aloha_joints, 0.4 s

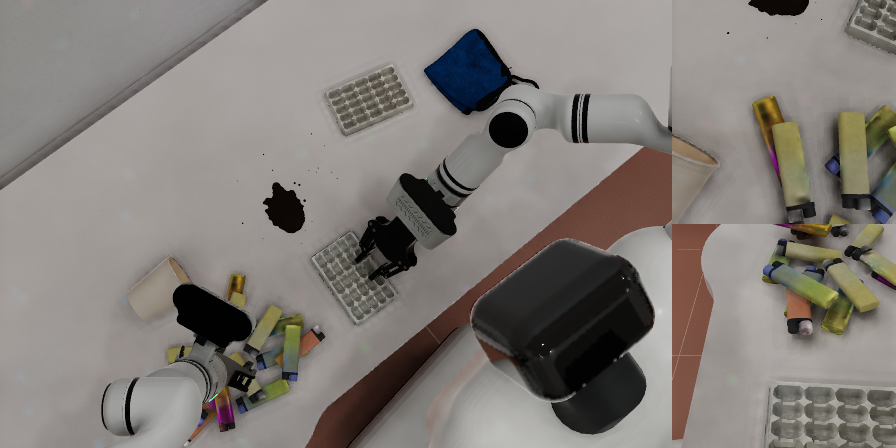R joints 19 102 -130 -75 80 47 -72, 261 -35 22, 9 64 -76, 99 -13 1, 26. L joints -43 -68 157 91 96 39 -151, 291 208 73, 8 -25 -96, -96 -29 0, 37. Camera 117 178 1203, 18 -18 -97, -70 -71 0
[-0.746, -1.181, 2.738, 1.588, 1.669, 0.688, -2.635, 0.60, 0.330, 1.781, -2.263, -1.309, 1.391, 0.812, -1.256, 0.42]

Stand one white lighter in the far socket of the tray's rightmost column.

[-0.746, -1.181, 2.738, 1.588, 1.669, 0.688, -2.635, 0.59, 0.618, 1.838, -2.194, -0.882, 1.643, 1.088, -1.731, 0.43]
